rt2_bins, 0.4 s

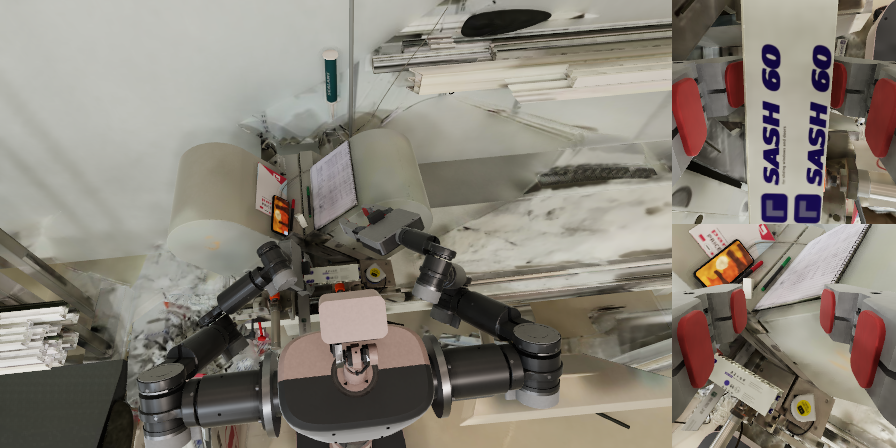R 517 -70 390, 70 37 -62, 47 -88 0, 71. L 474 99 94, 25 -20 -95, -96 4 -26, 51. Camera -197 33 1428, 56 -3 -83, -10 -99 -3

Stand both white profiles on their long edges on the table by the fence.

0 128 128 128 128 128 128 85 143 125 121 127 114 128 135
